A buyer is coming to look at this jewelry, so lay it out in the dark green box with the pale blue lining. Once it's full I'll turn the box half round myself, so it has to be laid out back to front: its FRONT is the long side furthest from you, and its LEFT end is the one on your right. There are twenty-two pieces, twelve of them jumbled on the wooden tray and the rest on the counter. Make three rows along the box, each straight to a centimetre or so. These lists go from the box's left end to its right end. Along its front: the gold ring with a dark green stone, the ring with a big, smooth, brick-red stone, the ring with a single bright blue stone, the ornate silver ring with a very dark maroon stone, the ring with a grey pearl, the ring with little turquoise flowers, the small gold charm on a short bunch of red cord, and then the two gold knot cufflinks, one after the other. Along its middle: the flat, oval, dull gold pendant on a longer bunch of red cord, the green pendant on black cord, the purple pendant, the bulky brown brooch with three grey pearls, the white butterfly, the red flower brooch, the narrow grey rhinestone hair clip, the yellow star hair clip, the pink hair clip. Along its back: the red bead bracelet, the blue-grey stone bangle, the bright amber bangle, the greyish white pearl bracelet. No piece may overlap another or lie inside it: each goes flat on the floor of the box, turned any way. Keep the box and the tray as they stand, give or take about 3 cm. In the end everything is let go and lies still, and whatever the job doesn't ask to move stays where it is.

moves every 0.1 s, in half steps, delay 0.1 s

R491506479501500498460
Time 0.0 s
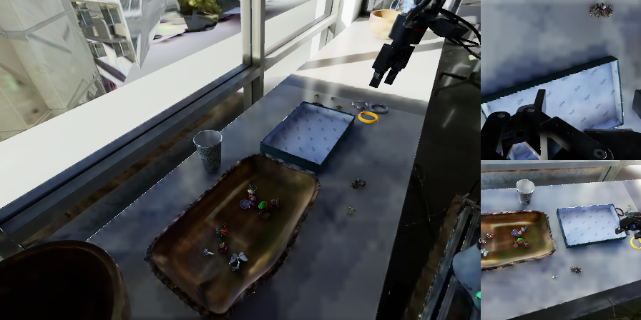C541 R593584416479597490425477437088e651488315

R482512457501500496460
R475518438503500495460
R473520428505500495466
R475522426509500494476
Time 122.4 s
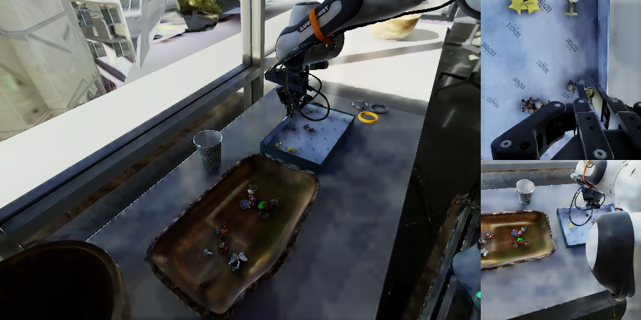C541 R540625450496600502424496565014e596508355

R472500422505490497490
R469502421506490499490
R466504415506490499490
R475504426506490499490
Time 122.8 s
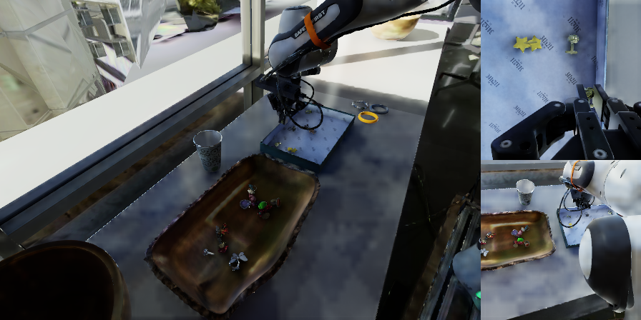C541 R532625440497600502422496562014e595506351

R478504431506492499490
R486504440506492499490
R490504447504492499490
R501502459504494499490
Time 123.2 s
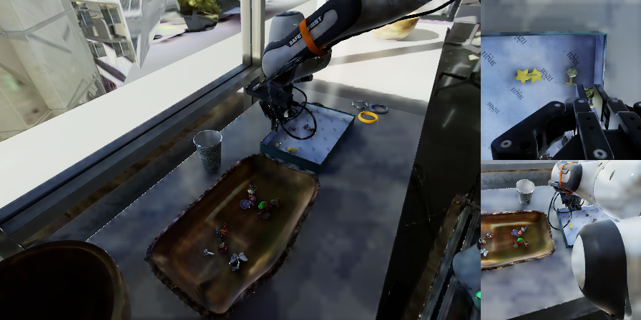C541 R526626433497600503420496560014e594506349

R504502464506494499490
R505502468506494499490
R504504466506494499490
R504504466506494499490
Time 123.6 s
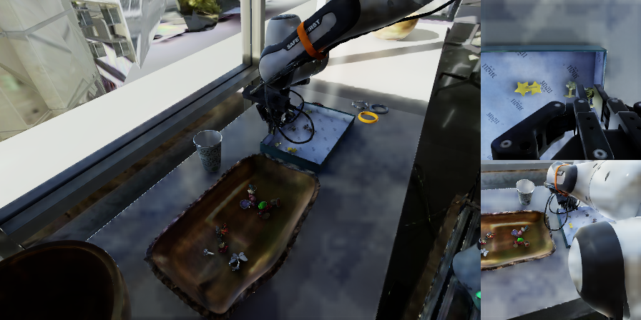C541 R524627430497600502419496559014e593506348

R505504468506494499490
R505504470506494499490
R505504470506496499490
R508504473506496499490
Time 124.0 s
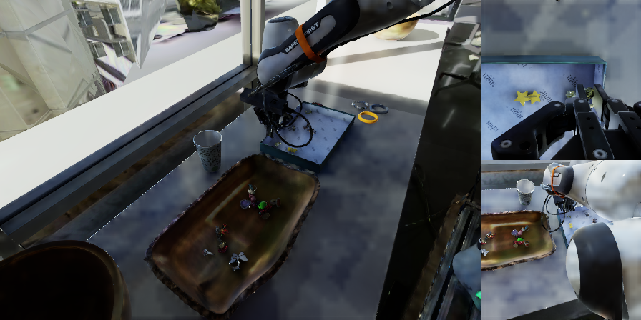C541 R522628428496600502419496558014e593506347

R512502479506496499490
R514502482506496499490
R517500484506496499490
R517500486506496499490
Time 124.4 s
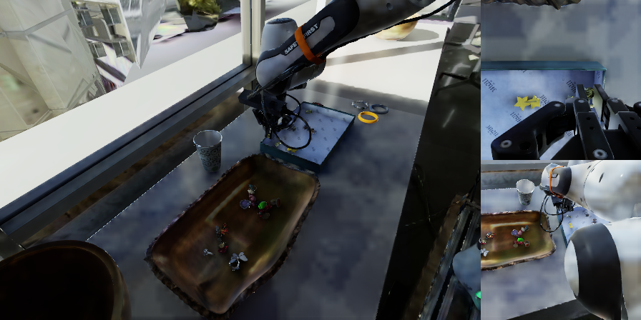C541 R521628427496600502419496558014e593506346

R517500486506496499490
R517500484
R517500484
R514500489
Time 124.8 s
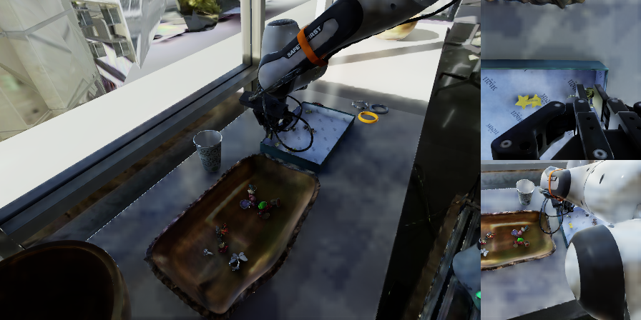C541 R522629426497600505418494556014e594505346

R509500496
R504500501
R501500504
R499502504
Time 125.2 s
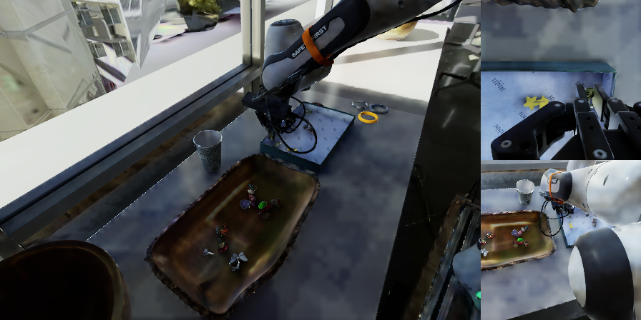C541 R523628424497600505418494556014e595504345

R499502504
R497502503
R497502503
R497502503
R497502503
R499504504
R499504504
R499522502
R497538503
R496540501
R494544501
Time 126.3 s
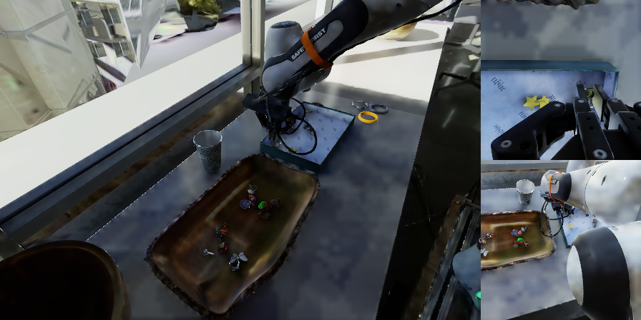C541 R524630425497600505417495556014e594504345

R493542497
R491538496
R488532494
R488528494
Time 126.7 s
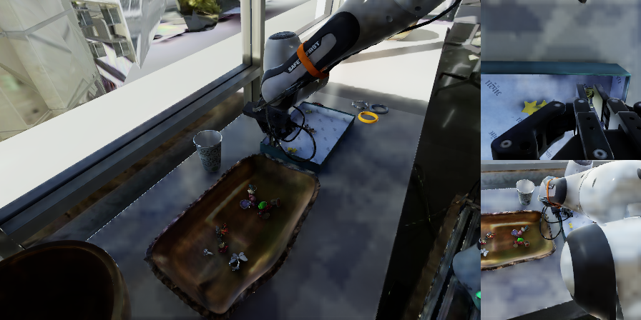C541 R524636425499600506417496556014e591507346

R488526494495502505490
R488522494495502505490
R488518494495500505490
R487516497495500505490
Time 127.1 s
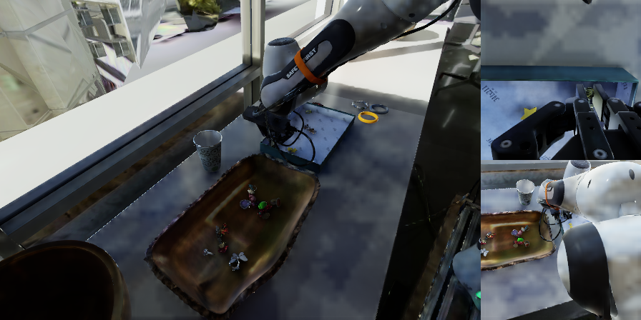C541 R525639425500600506417496556014e590508347

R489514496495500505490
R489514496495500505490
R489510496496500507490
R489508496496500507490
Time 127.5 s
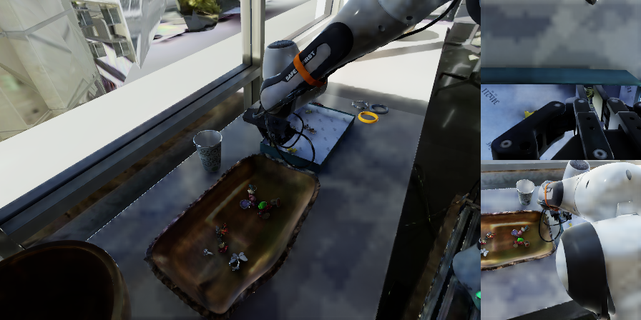C541 R525640425500600506417497556014e589509347

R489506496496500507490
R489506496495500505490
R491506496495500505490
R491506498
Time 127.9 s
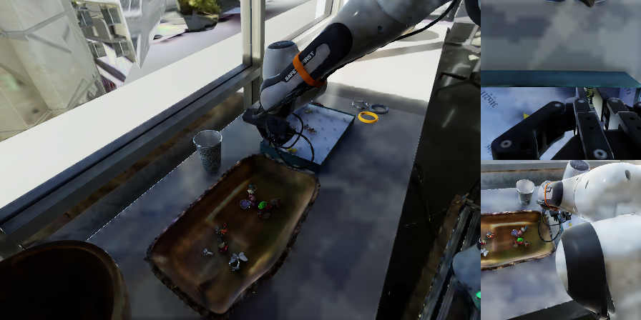C541 R524641424499600505418496557014e589509347

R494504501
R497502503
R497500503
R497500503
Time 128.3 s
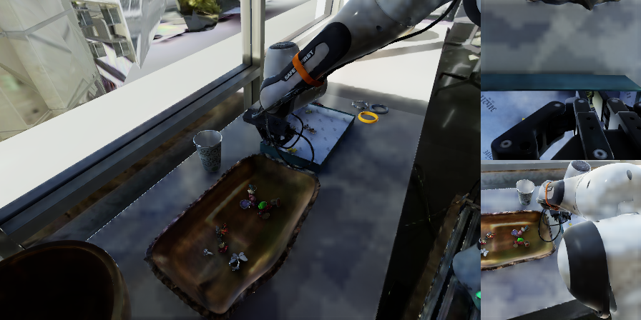C541 R524641424497600504418495557014e589509348

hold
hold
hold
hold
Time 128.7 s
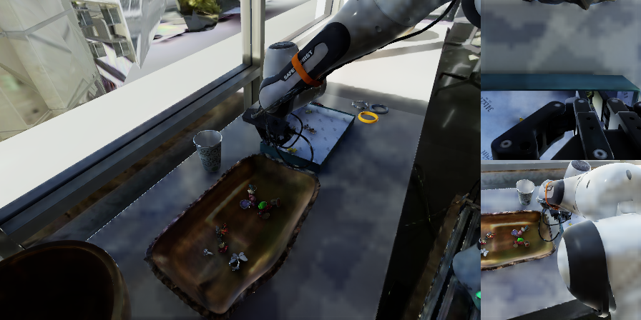C541 R523641424497600504418495556014e589509348

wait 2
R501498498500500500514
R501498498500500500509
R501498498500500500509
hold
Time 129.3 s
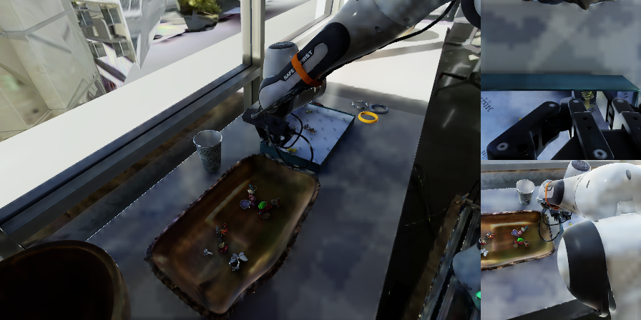C541 R523641424497600504418495556022e589509348

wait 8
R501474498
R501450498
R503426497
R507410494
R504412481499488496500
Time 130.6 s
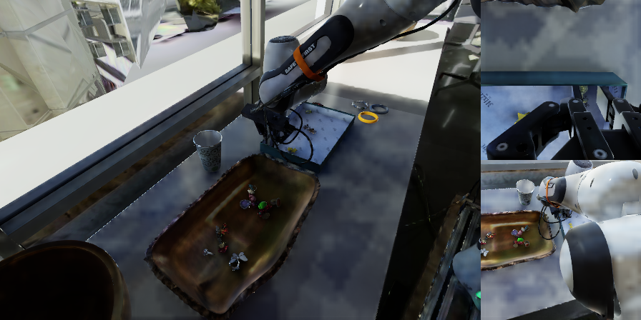C541 R522635425495600504418493557023e592507346

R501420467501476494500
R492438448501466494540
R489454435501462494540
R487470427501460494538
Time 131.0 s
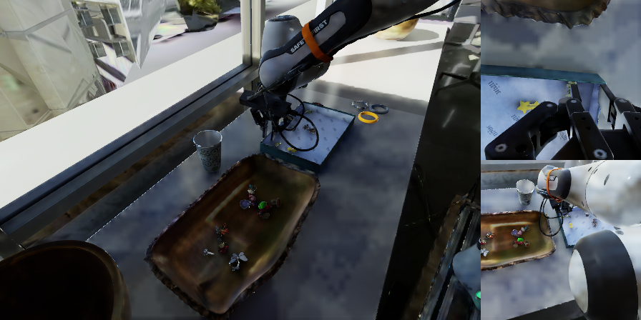C541 R519625421494600504412493548030e596503344

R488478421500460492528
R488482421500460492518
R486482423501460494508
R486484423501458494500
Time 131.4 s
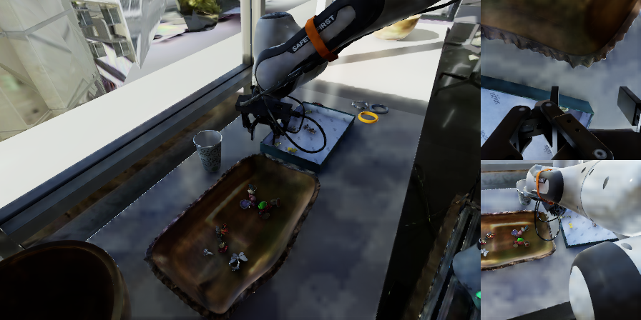C541 R513621408494600502404494527063e598500340

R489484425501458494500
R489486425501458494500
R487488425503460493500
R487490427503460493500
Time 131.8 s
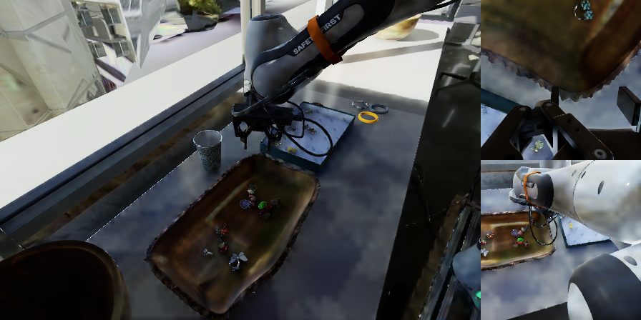C541 R508620398494600500401494510063e598499337

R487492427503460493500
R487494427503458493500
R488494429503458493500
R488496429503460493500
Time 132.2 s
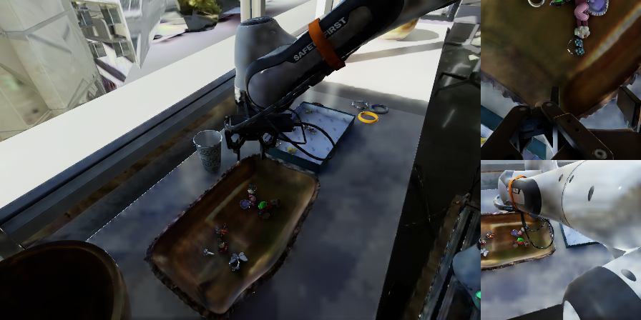C541 R503620387495600499401495490063e598498335

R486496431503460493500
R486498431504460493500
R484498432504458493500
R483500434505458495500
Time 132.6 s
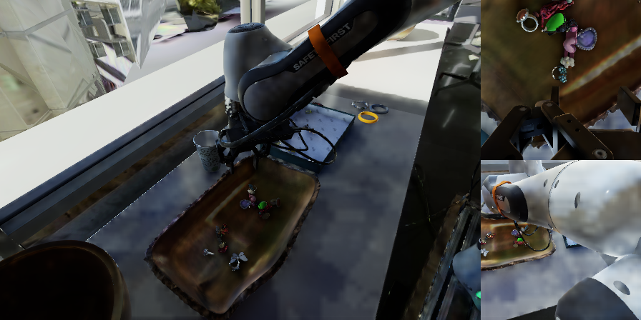C541 R498620375496600498404495471063e598498333

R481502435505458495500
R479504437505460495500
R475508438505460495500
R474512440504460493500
